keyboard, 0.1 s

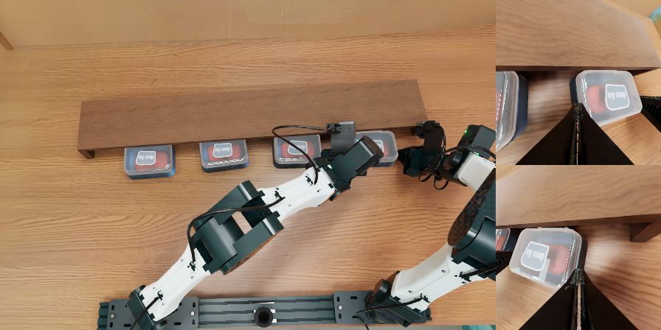R 388 869 357, -39 74 54, 92 33 21, 0. L 249 857 356, 35 70 62, 92 -37 -11, 0. Camera 903, -1 94 35, 100 1 0

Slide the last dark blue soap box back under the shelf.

R> d1 w3 L> w2
